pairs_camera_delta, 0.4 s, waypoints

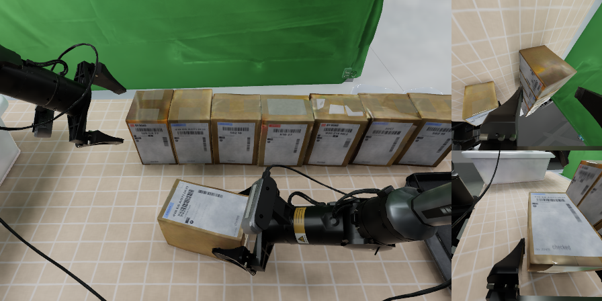R 6 131 500, -83 14 54, 28 -73 62, 99. L -212 -69 544, 53 20 83, -4 -96 26, 99. Camera 519, -2 -67 -75

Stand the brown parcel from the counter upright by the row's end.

R: position x=+51 y=-2 z=-24 rotation rx=-1.3 ry=+1.5 rz=-0.7 grip=+1 | L: position x=+94 y=+68 z=-72 rotation rx=-13.1 ry=+6.4 rz=+12.7 grip=+1
